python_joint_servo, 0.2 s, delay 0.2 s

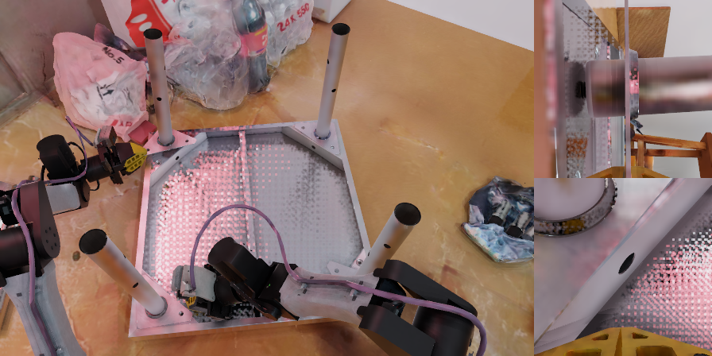R joints 60 113 62 10 -24 -20, 190 150 60, 0 80 -60, 100 1 1, 0. L joints 17 137 82 42 81 -77, 524 297 106, 42 -90 -4, 1 -3 100, 2. Camera -17 -5 831, 54 0 -84, 0 -100 0
right.servo_j([1.049, 1.967, 1.081, 0.168, -0.413, -0.351])
right.gripper.move(0.000)
left.servo_j([0.295, 2.396, 1.427, 0.735, 1.420, -1.337])
left.gripper.move(0.002)

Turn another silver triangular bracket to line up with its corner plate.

right.servo_j([1.027, 1.852, 1.122, 0.007, -0.482, -0.363])
left.servo_j([0.294, 2.403, 1.414, 0.751, 1.421, -1.345])
left.gripper.move(0.000)
